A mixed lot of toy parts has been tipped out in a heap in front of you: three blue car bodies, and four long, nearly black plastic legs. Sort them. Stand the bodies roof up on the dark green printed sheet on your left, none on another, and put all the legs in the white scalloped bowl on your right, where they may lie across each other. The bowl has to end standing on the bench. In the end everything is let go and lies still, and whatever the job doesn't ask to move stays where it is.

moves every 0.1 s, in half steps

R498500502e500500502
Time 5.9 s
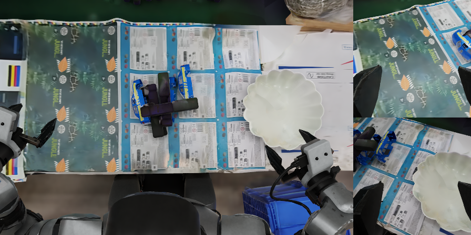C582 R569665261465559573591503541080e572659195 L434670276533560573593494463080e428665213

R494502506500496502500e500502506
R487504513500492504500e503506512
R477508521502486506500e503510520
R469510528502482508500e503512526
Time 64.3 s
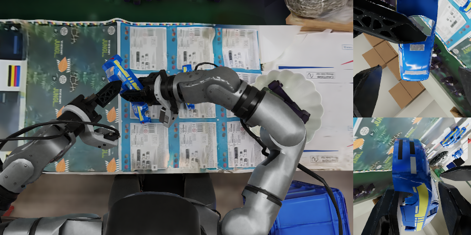C582 R481668289420559509452444433037e556632262 L474660288549555568437576484080e420636222

L498494504
L498492504
L498492504
L498492504
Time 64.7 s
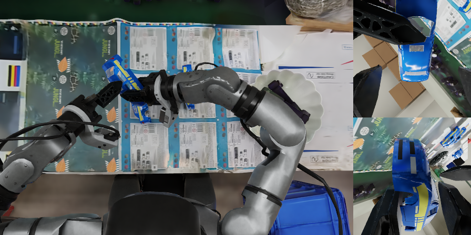C582 R481668289420559509452444433037e556632262 L474660288549555568437576484080e420636222

L498494504
L500496502
hold
hold
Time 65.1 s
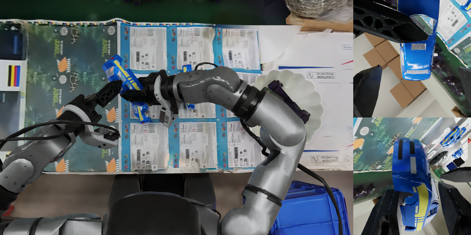C582 R481668289420559509452444433037e556632262 L474660288549554568437576485080e420636222

hold
L505506512500500498494
L511510523502502496494
L513524529
L511540523490498496500
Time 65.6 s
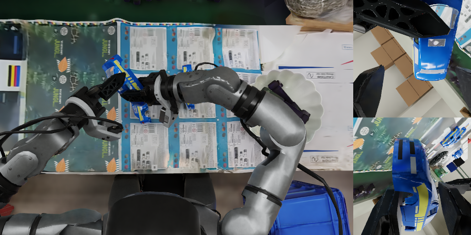C582 R481668289420559509452444433037e556632262 L478658293552549570439579490075e421634226

L507550516488498501500
L503542512490498504500
L504528510496500504500
L506518510
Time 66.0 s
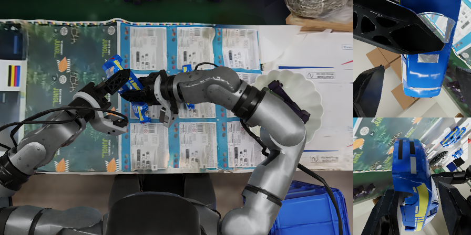C582 R481668289420559509452444433037e556632262 L479663295552552568440579486075e422641230

L504516508
L504512508
L506512508
L506510508
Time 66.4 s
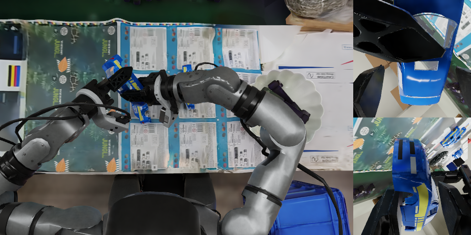C582 R481668289420559509452444433037e556632262 L480665297551552568439578486075e423644232

L502508504498500504460
L500504500498500504460
L502502498500500502460
L502502498500502500460
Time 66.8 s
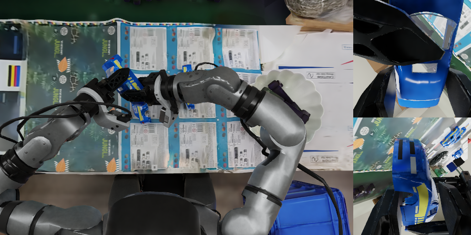C582 R481668289420559509452444433037e556632262 L480666298550553568439577485048e423645233

L502500498500502500460
L502502498500502502460
hold
hold
hold
